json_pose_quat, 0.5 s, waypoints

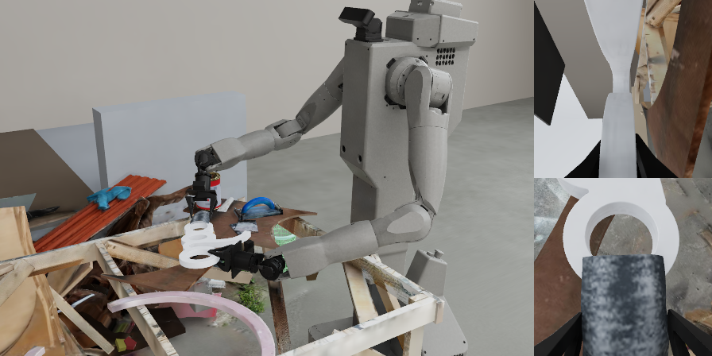R 651 -155 82, 23 56 -80, 93 -37 1, 64. L 682 122 68, 72 -69 -3, -2 2 -100, 21. Camera 1049 1638 892, -32 -88 -34, -94 34 0
{"right": {"position": [0.651, -0.155, 0.082], "rotation": [0.177, -0.783, -0.534, -0.265], "gripper": 0.064}, "left": {"position": [0.682, 0.122, 0.068], "rotation": [0.272, -0.280, 0.660, -0.642], "gripper": 0.021}}

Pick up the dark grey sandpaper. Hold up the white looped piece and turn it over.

{"right": {"position": [0.637, -0.179, 0.097], "rotation": [0.174, -0.785, -0.533, -0.263], "gripper": 0.043}, "left": {"position": [0.682, 0.121, 0.069], "rotation": [0.261, -0.293, 0.652, -0.649], "gripper": 0.000}}
